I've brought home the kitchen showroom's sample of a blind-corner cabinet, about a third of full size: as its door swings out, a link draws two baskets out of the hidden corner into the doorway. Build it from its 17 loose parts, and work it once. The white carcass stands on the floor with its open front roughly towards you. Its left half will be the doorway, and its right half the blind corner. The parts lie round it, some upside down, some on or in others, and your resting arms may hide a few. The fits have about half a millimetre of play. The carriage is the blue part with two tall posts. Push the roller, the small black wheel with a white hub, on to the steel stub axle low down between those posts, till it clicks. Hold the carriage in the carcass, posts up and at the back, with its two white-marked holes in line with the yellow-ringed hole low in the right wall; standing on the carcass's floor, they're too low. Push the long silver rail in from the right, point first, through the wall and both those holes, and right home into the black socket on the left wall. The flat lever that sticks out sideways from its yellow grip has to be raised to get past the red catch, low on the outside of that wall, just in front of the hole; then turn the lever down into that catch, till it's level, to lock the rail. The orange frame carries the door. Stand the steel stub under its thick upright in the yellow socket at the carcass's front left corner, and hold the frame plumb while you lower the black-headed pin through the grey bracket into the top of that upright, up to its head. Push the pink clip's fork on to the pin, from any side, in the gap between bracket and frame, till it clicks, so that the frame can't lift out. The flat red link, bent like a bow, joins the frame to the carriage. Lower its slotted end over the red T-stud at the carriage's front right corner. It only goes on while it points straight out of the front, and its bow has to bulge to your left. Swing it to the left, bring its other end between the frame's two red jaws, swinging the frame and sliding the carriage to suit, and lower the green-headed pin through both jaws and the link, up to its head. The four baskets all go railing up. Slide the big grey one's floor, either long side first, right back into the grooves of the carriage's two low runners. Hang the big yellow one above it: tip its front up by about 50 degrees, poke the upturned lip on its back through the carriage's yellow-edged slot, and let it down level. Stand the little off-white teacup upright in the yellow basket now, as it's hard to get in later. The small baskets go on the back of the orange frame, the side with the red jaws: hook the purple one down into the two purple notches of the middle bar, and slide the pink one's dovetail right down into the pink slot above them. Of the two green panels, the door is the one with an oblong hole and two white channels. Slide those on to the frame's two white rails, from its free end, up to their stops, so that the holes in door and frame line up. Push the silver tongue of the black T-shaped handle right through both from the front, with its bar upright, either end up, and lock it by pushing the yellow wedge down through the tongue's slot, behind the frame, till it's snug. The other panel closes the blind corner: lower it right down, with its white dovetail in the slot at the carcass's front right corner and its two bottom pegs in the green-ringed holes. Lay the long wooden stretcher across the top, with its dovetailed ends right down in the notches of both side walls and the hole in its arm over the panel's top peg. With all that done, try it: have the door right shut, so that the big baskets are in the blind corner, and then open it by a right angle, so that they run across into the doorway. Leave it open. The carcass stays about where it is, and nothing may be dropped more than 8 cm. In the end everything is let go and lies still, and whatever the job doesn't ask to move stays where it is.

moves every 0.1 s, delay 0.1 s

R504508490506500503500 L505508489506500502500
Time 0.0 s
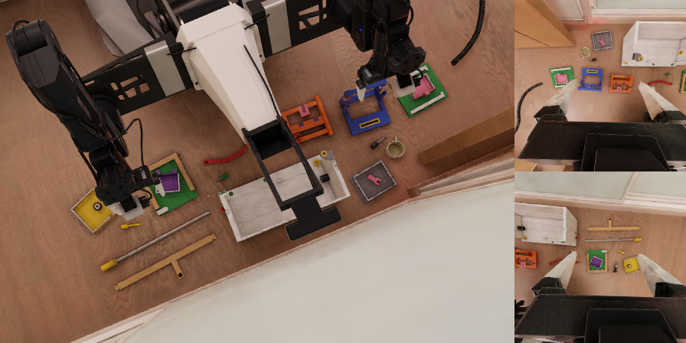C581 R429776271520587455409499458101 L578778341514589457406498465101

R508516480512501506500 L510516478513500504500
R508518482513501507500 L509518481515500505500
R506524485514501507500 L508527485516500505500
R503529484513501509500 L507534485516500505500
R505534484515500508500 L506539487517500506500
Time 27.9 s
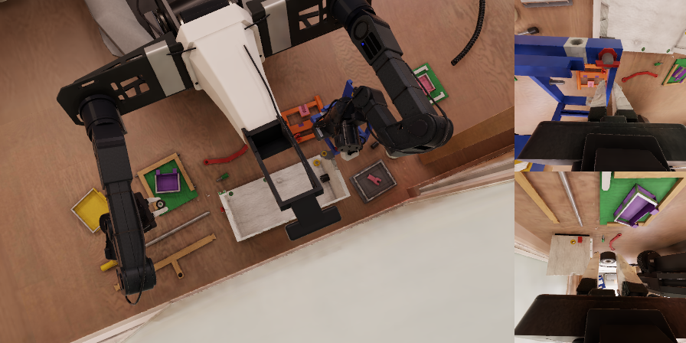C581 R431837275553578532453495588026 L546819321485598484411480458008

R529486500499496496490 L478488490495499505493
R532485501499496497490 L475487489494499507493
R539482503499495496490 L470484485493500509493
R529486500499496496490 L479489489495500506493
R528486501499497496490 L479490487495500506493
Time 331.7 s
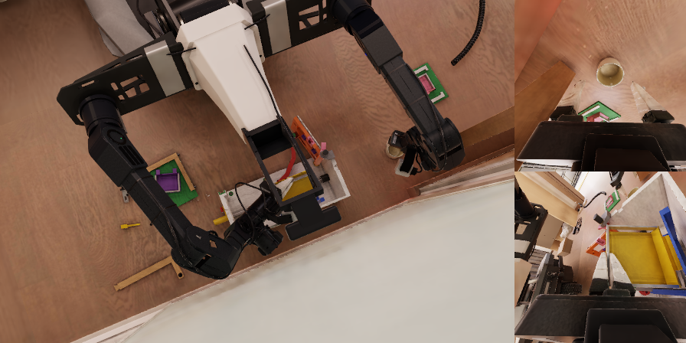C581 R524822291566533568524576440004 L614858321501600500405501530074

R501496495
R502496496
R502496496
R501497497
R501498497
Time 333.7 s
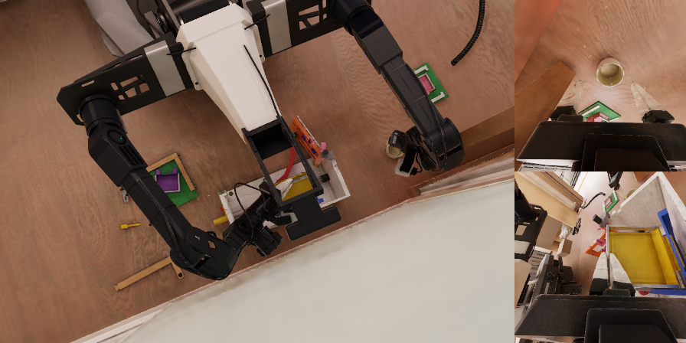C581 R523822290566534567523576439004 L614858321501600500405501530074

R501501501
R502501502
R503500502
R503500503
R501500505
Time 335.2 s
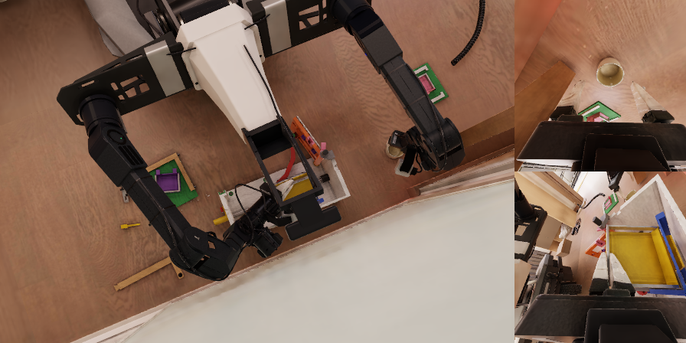C581 R524821289567534567524575438004 L614858321501600500405501530074

R501498501
R501498501
hold
hold
hold
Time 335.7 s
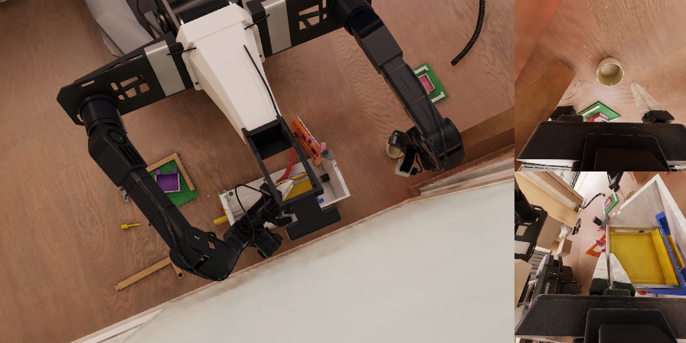C581 R524821289566534567523575439004 L614858321501600500405501530074

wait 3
R499502502498500499496
R498504502496500497496
R497506503494499497496
R496507503494499497496
R496508502493500497496
R496508502494500498496
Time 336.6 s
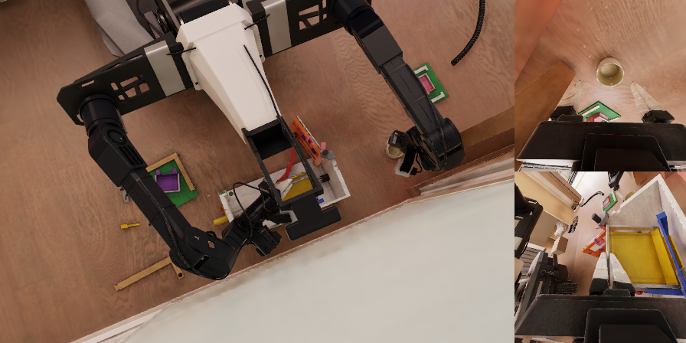C581 R523823290567536565527570434004 L614858321501600500405501530074

R497509502493500498496
R497510503492500497496
R497509503493501498496
R498509503493501498496
R497510503492500498496
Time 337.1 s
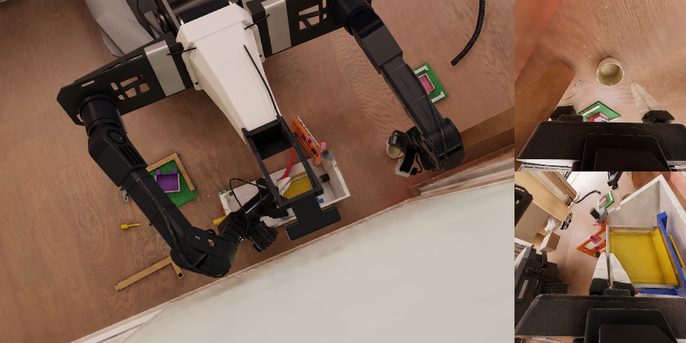C581 R522825291569540560530561426004 L614858321501600500405501530074

R497509503493500498496
R498509503493500498496
R498510503492500498496
R498510502493500498496
R497509503493500498496
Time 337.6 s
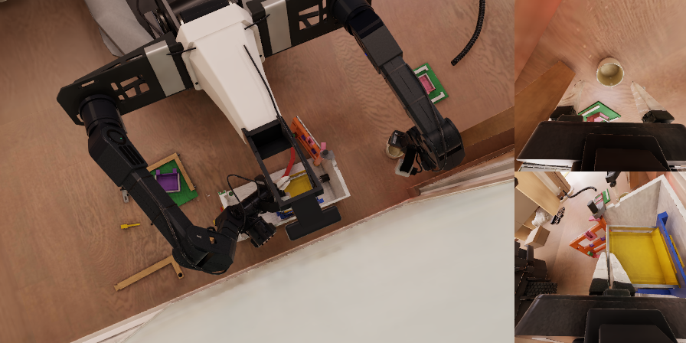C581 R522828292571543556532552421004 L614858321501600500405501530074

R497510503493501498496
R497510503493501498496
R497510502493500498496
R498511502492500498496
R498510502493500498496
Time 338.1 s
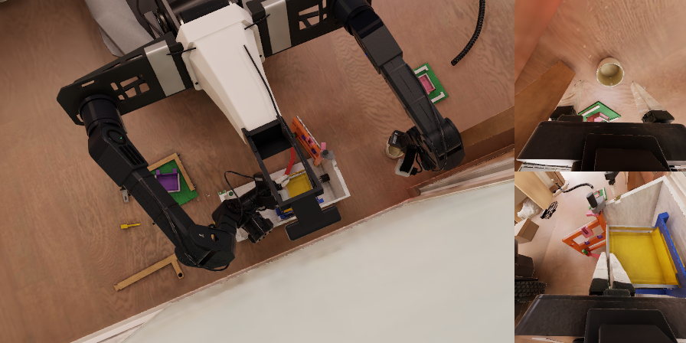C581 R521831294573546551535540415004 L614858321501600500405501530074

R498510502493501498496
R497511502493501498496
R497511501494500498496
R497511501493500499496
R497512501493501499496
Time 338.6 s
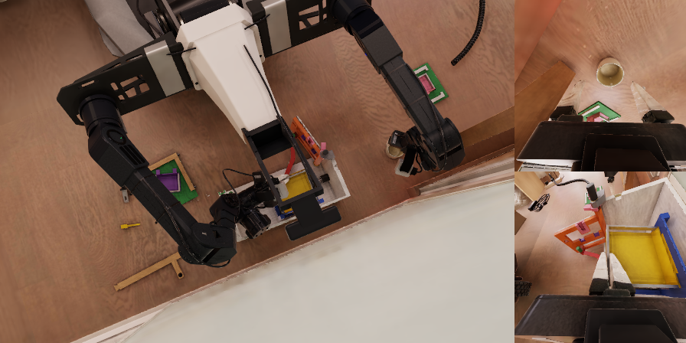C581 R521833294575547547536530412004 L614858321501600500405501530074

R497512500493501499496
R497512500493500498496
R497512501492500498496
R498512501493501499496
R498512500493501499496
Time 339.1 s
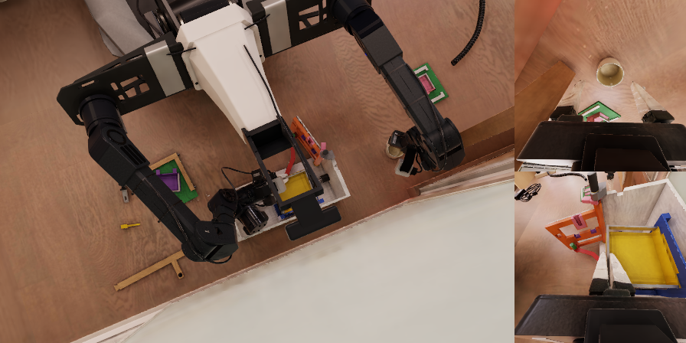C581 R521837295578548541537518409004 L614858321501600500405501530074

R497512499492501498496
R500500500500500500496
R500500500500500500496
hold
R499503499
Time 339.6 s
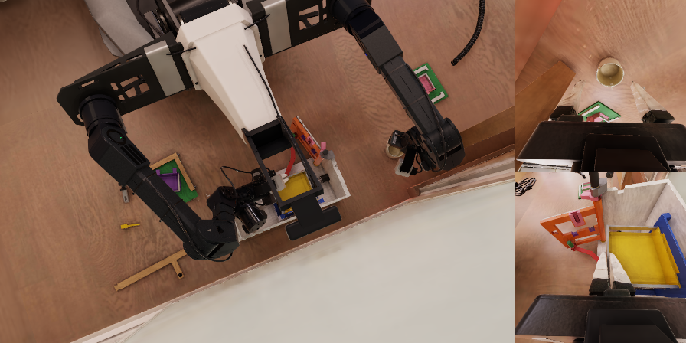C581 R521838295578549539537514408004 L614858321501600500405501530074

R499502499
R499502499
R499505499497500499496
R498508498495501499496
R498508498496501500496
R498509498495501500496
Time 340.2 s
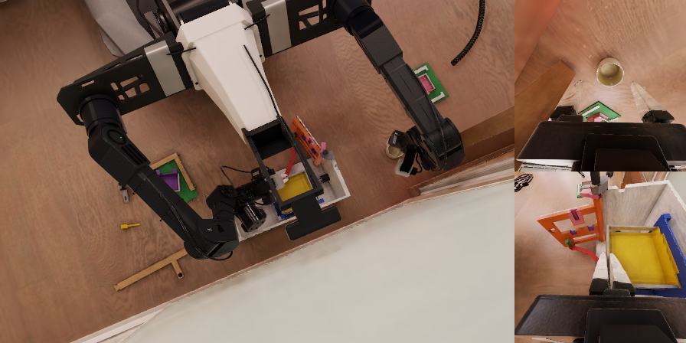C581 R521838295579549538537511408004 L614858321501600500405501530074

R498510498494501499496
R498509499496501500496
R498509499496501500496
R497510498495501500496
R497509499496501500496
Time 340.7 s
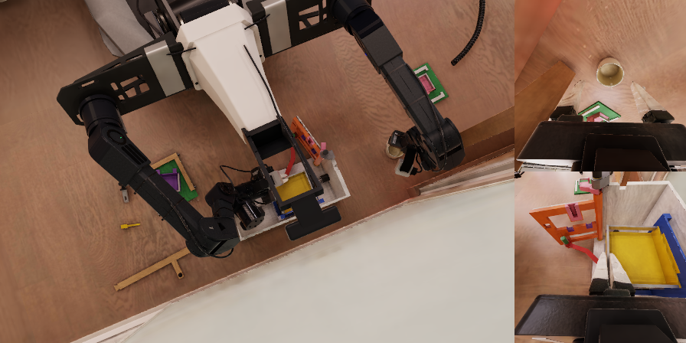C581 R521840295580549534537503407004 L614858321501600500405501530074

R497507499
R498505499
R498505499
R498505499
R498505499
R498503500
R498503500
R498503500
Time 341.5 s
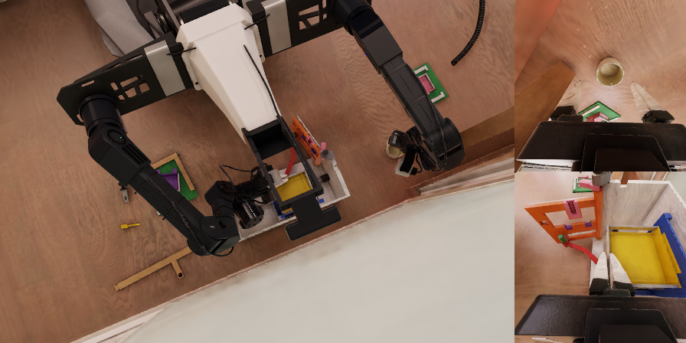C581 R522841295581549533537501407004 L614858321501600500405501530074

R499502500
R499502500
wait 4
R499500500500500501514
R499500500500500500510
R500499500500500500507
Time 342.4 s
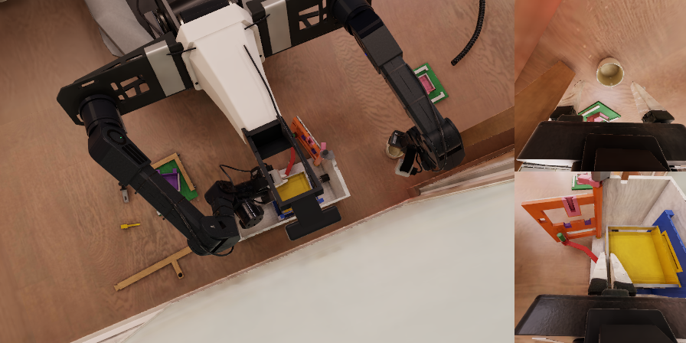C581 R521842294581550531536500407014 L614858321501600500405501530074

R500499502
R496496501
R491493498
R489492496
R489494496
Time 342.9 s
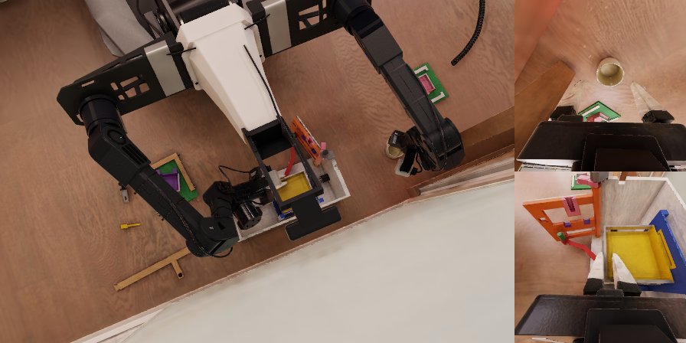C581 R520841293581550531536500407014 L614858321501600500405501530074

R491495497
R492495498
R493495498
R493496498
R493496498
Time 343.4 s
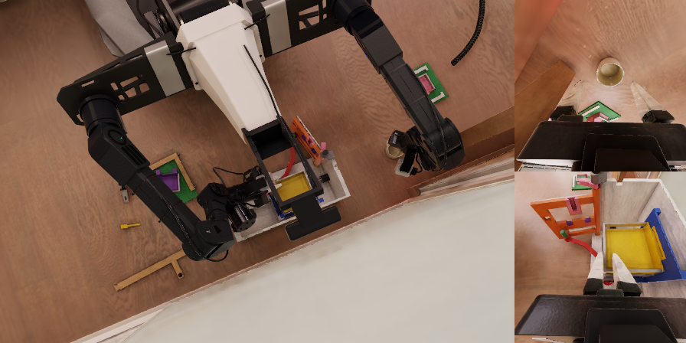C581 R516838292581550531536501407014 L614858321501600500405501530074

R495497499
R498498500
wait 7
L498509500500501501500
L497517500499502501500
L497520500
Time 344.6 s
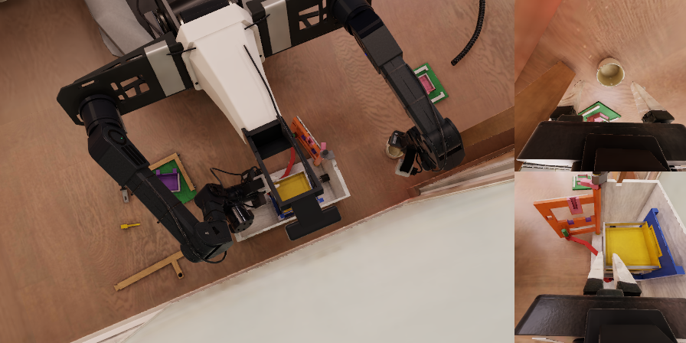C581 R514838291580550531536500407014 L615858321501600500405501531074

L495519502500502502500
L496516501
L498512500
L498510500
L498509500
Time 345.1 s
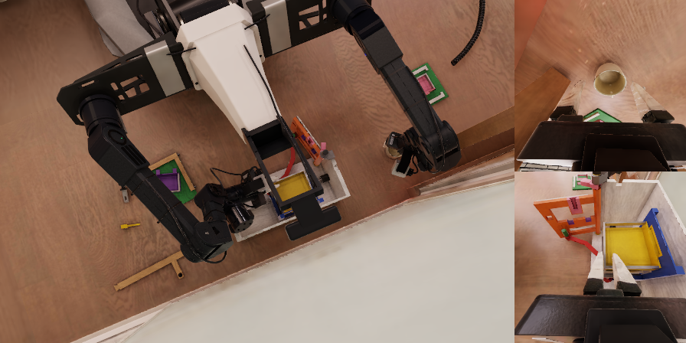C581 R514838291580550531536500407014 L614865322500600499405500532074

L498510500
L499510500
L499510499
L499506499
L499504500
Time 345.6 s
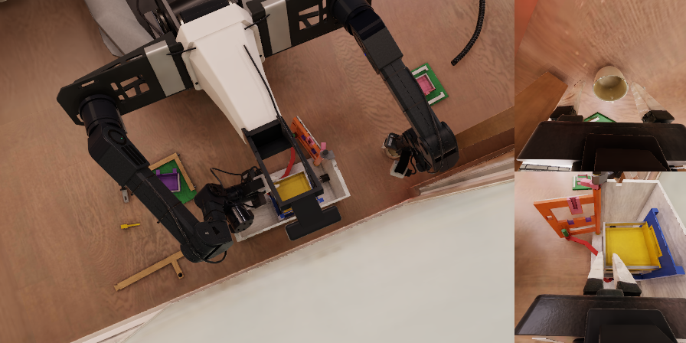C581 R514838291580550531536500407014 L614868322499600499405500533074

L499502500499500500469
L499502499499500500469
L499502500500500500480
L499502500500500500487
L498502501500500501487
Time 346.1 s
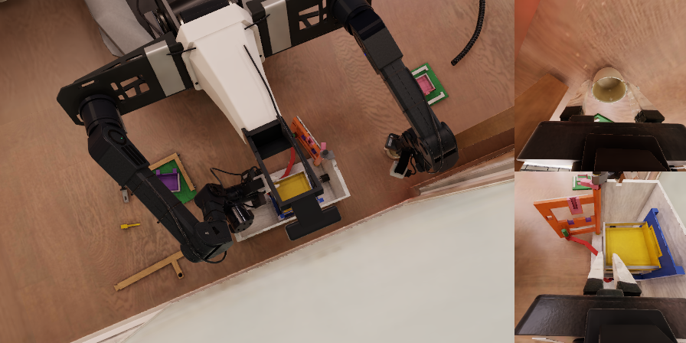C581 R514838291580550531536500407014 L614868321500600498406500533057

L498502501500500501487
L499501501
L499501501
L499501501
L499501501
L499501501
L499501501
L499501501
L499501501
R486490495504502505500 L499485502500500500490
R473480491509505511500 L499468503501499499490
R473479488508507512500 L490462498
R479483488506506510500 L483463486498499497490
R481487492506505509500 L477466484497498496490
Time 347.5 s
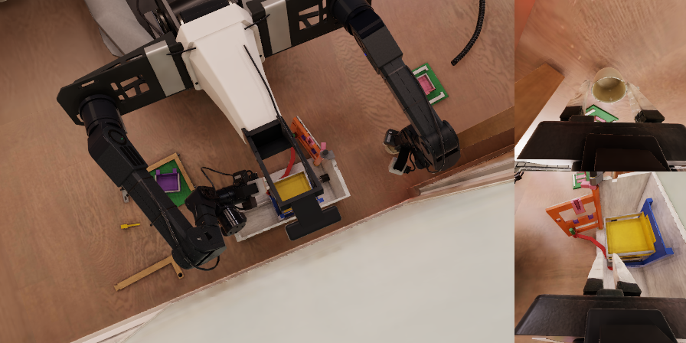C581 R506832289576556532530514406014 L610861323500600501405499531057

R486492493504504507500 L479475486497499498490
R486492493504504507500 L482475484
R482493494506505509500 L481473481499498499490
R479492493506506509500 L476469478500498499490
R486494494503504506500 L484476482
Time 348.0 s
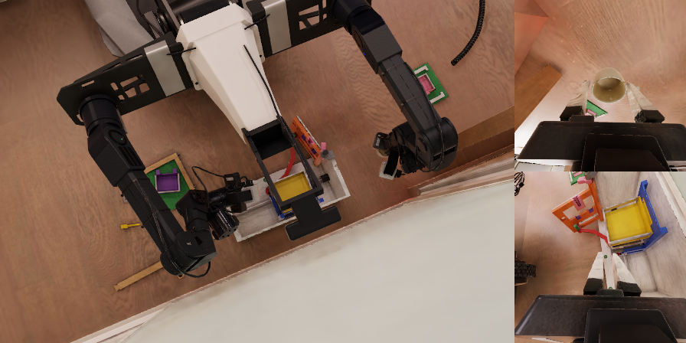C581 R499828287570563533520526406014 L599850318502600501404502528057

R486494495504504507500 L485476482498499499490
R483493495505505508500 L483473482499497499490
R480492494505506509500 L477469479
R486494495504505506500 L486475481498499500490
R486495495504505507500 L487475482498498500490
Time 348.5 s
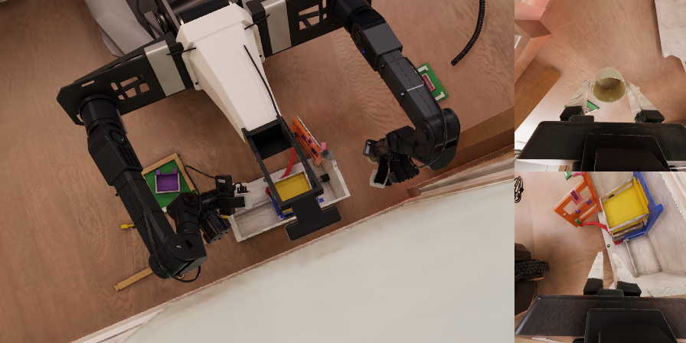C581 R491825285565569532509535407014 L589841311502600502403502525057

R482495495505506508500 L484472483500498499490
R479493495505506509500 L478468477498498500490
R485495496503504506500 L486475480497498500490
R486496496503505507500 L486475482497498500490
R482497496505506508500 L483473483
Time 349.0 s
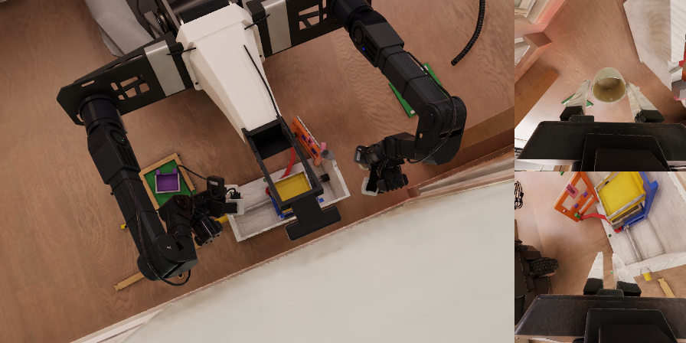C581 R484822284559573533497542409014 L581831306502600504402502521057

R478496496506507509500 L477469480498498501490
R485498496503505507500 L486477483497498501490
R486499497503505506500 L483481483497498501490
R483501497505506508500 L477483483499497500490
R478502497506507510500 L468481479
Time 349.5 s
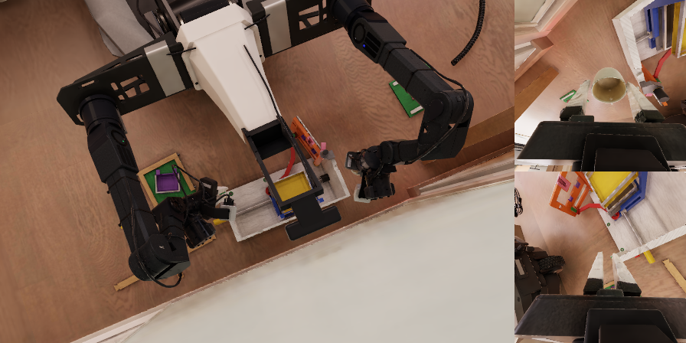C581 R476822283553578533484548414014 L572822300503600504401502517057

R486501497503505506500 L479487485
R487503498503505506500 L477495488499499501490
R484506499505506508500 L473499487500497500490
R480508499505507510500 L464501484499498501490
R486506499503505507500 L475501489
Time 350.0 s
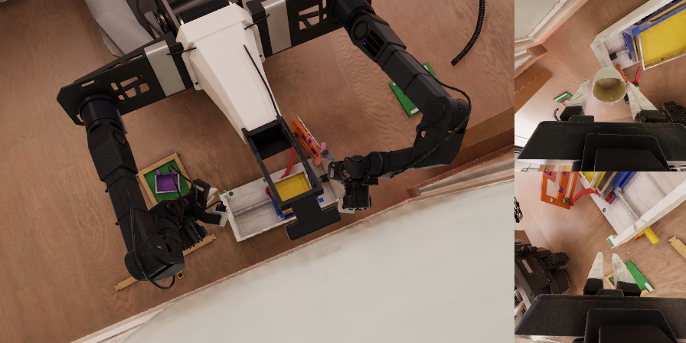C581 R468823282546582534469551420014 L559818292502600502401502513057

R487507499503505506500 L474506494500499501490
R484510500505506508500 L471509494
R481513500506507510500 L464512492500498501490
R487510501504505507500 L474509496
R488510500504505507504 L475511497500499501490
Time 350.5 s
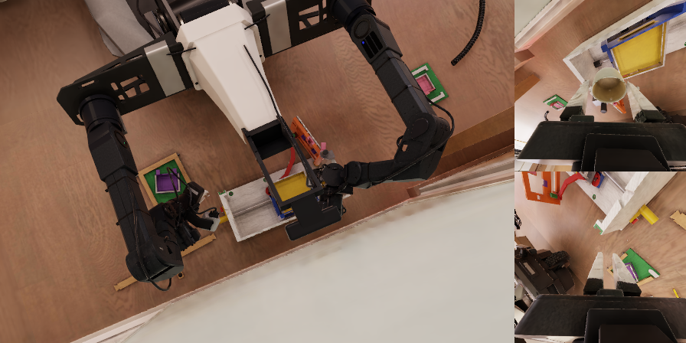C581 R461827281539585535456551426014 L544821288501600502400501510057

R485511501505507508500 L473513495
R481514500505508510500 L466516492498497501490
R486510501503505507500 L475513496
R484513502504506509500 L480519496
R479516502506509512500 L483525492499498499490
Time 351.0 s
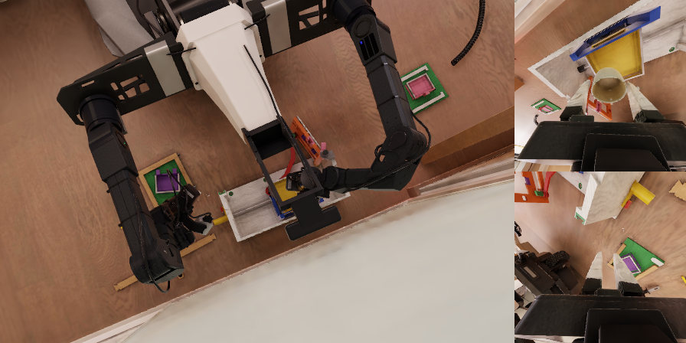C581 R454831281533587537442549435017 L531828287499600501400499508057

R481514502505507510500 L488521491499497499490
R480515502505508510500 L494523499
R476518503505511513500 L500525500
R471521504506512516500 L505518498
R471521505507511516500 L505508498
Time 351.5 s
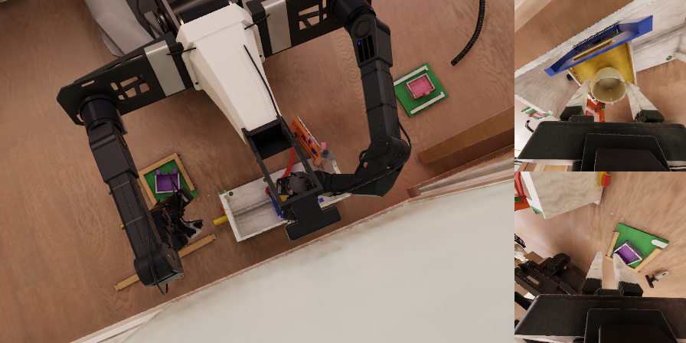C581 R444839282522589540423541451017 L527838285500600500400500505057

R471520505506512515500 L504500498
R471520505505512515500 L504499496
R470520507505512516500 L504498496
R470521507505512516500 L504498496
R471521508505512515500 L503498497
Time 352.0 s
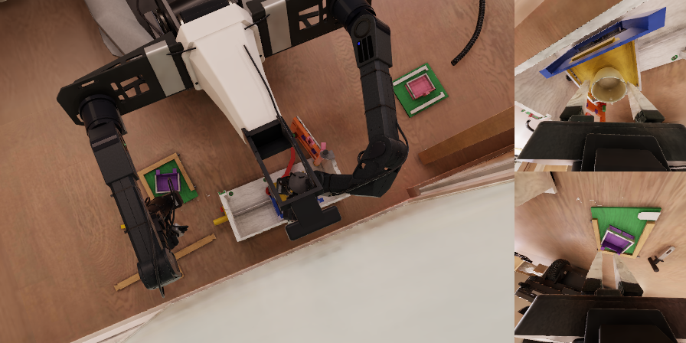C581 R432847283509589544408525469017 L527839285500600501400500506057

R473520508505511514500 L502499497
R480515506504508510500 L501499498
R485514505502506507500
R488514504501505506500
R488513504502504506500
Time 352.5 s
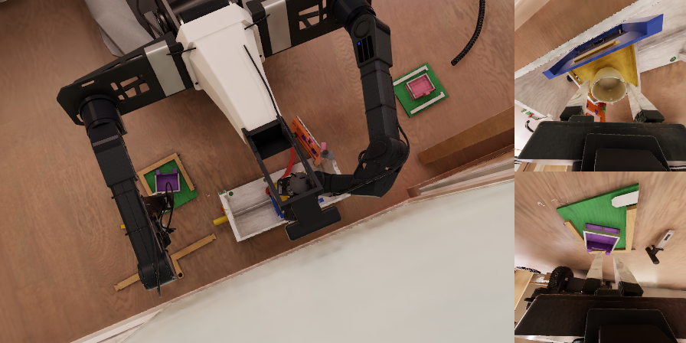C581 R423854285501588548402510484017 L527839285500600500400500505057

R490511503502503505500
R492509503501503504500
R493507503501503504500
R493507503501502504500
R494507502501502503500
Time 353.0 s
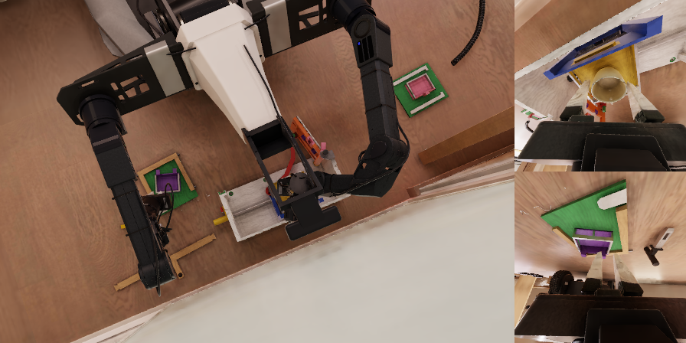C581 R420858286498587549401504488017 L527838284500600500400500505057

R494507502501503503500
R494505502501502503500
R496503502
R497501502
R498501501
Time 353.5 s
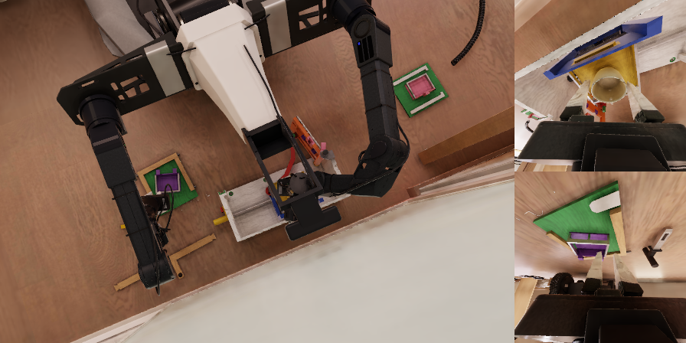C581 R419860286496587550401502490017 L527838284500600500400500505057

R498501501
R498501501
R498501501
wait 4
L501502500
L500504500
L500506500
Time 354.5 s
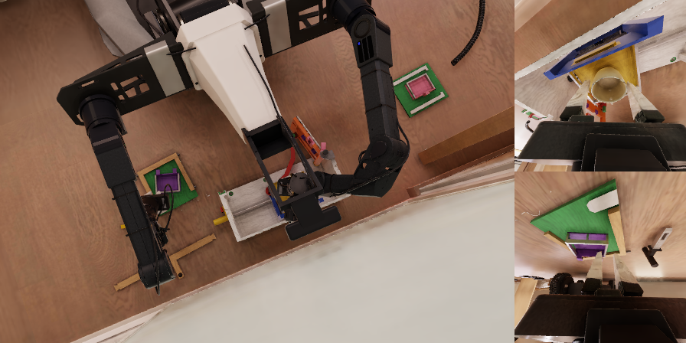C581 R418860286496587550400501490017 L527839284500600500400500505057

L499506500
L499507501
L500500500
hold
L500499500
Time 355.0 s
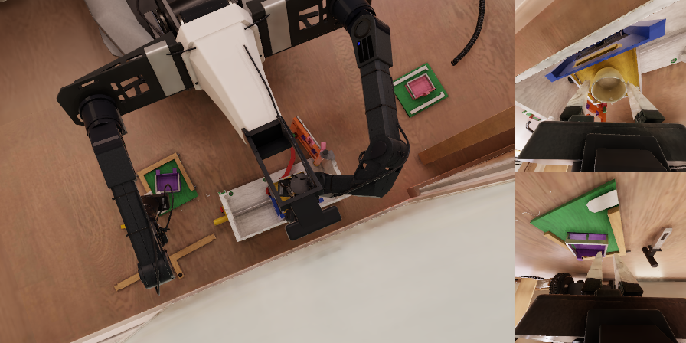C581 R418860286496587550400501490017 L528839284500600500400500505057

hold
L499500501500500500515
L499499501500500500515
L499500501500500500511
hold
L498493501
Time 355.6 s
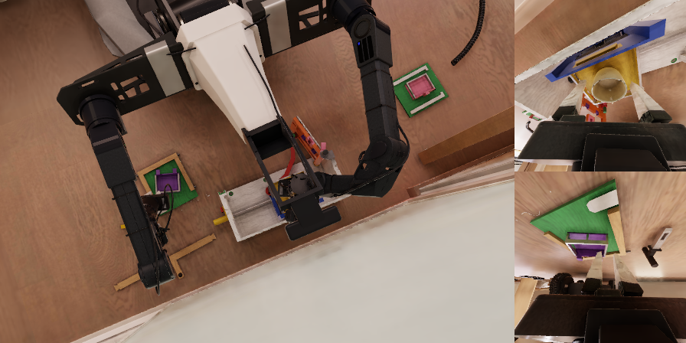C581 R418860286496587550400501490017 L528839284500600500400500505070

L497486501
L499474500
L498464500
L499474498
L500487497
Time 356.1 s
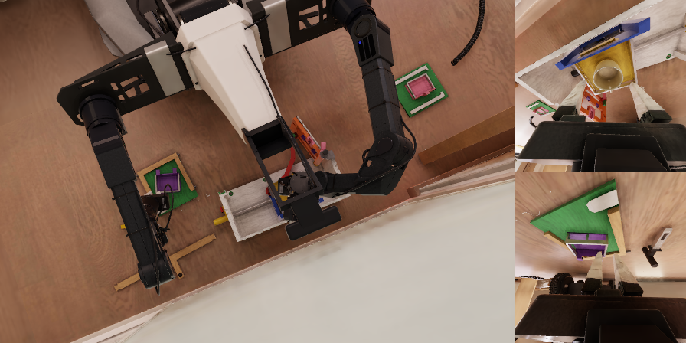C581 R418860286496587550400501490017 L527831284501600500400501505070

L501497499
hold
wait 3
R500507505
R499513508
R499515511500501500500
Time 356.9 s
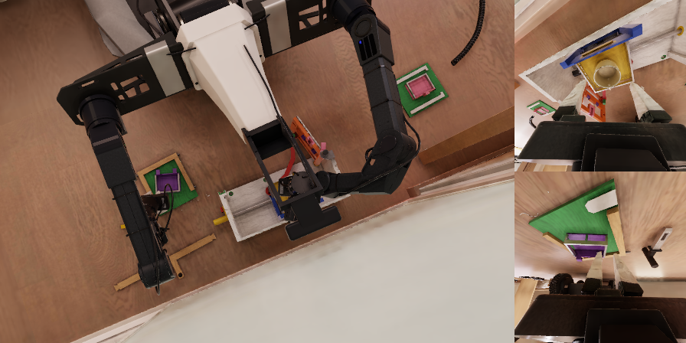C581 R418862287496587550400500491017 L527828283500600499400500505070

R499512510
R500510508
R501507505
R501506504
R501506504
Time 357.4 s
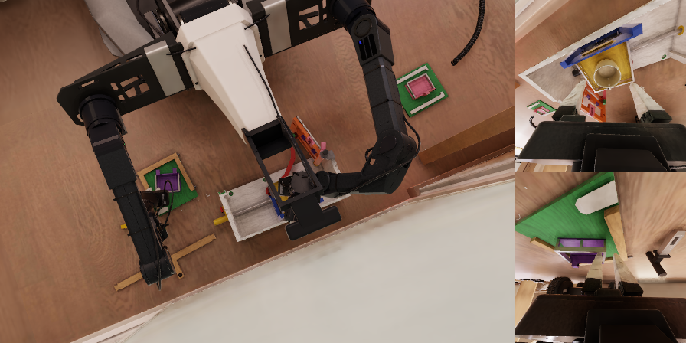C581 R417867290496587550400500492017 L527828284500600500400500505070

R501507504
R501507505
R501506504
R501503502
R502502500
